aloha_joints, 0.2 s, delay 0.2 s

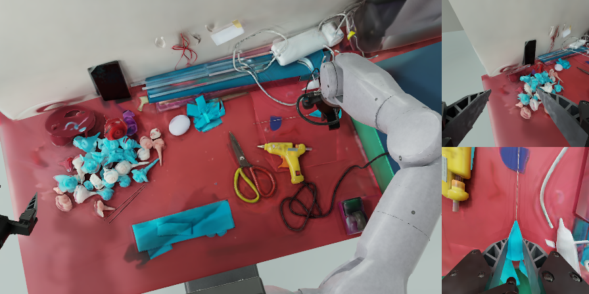R joints 2 -46 -54 -66 39 9 44, 437 -361 22, 1 0 -100, 100 -8 1, 19. L joints 139 -42 -135 -113 -39 28 -38, 359 397 203, 75 -31 -58, -40 -92 -2, 83. Camera 111 -6 1274, 23 -5 -97, -23 -97 0
[2.425, -0.740, -2.353, -1.965, -0.686, 0.496, -0.658, 1.00, 0.041, -0.809, -0.938, -1.153, 0.684, 0.163, 0.770, 0.23]

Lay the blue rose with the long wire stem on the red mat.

[2.425, -0.740, -2.353, -1.965, -0.686, 0.496, -0.658, 1.00, 0.030, -0.821, -0.936, -1.136, 0.685, 0.154, 0.776, 0.51]
